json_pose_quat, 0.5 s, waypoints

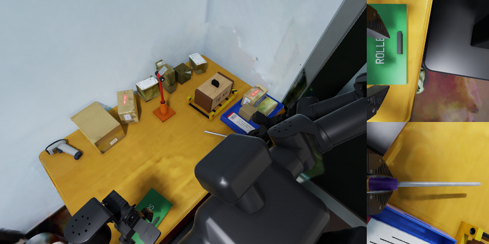R 175 -420 56, 37 22 -90, 52 -85 0, 22. L 197 241 150, -8 -2 -100, -17 99 0, 80. Camera 21 188 1002, 41 -38 -83, -68 -73 0
{"right": {"position": [0.175, -0.420, 0.056], "rotation": [0.060, -0.939, -0.263, -0.211], "gripper": 0.022}, "left": {"position": [0.197, 0.241, 0.150], "rotation": [0.041, 0.085, -0.996, 0.005], "gripper": 0.080}}

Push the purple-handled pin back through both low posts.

{"right": {"position": [0.162, -0.427, 0.059], "rotation": [0.043, -0.955, -0.194, -0.218], "gripper": 0.000}, "left": {"position": [0.202, 0.242, 0.152], "rotation": [0.037, 0.089, -0.995, 0.007]}}
